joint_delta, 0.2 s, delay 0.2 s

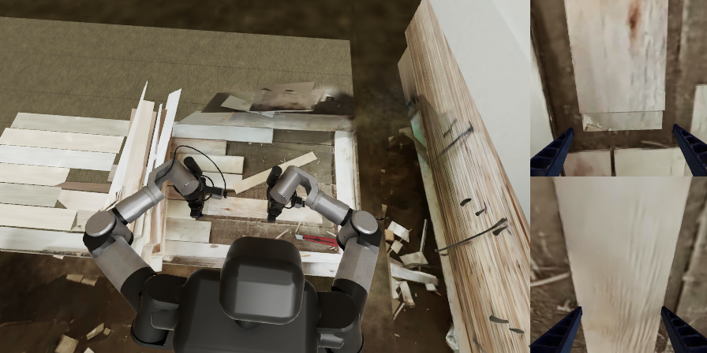R joints -72 -37 59 -87 -75 82 62, 390 -30 13, 0 12 -99, -100 -1 0, 79. L joints -55 66 -49 -97 81 81 138, 388 244 21, 1 -16 -99, -100 -1 -1, 100. Camera 23 -27 1141, 42 2 -91, 9 -100 1

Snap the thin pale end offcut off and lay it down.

R500500500500500500500483 L504494496507494494503462
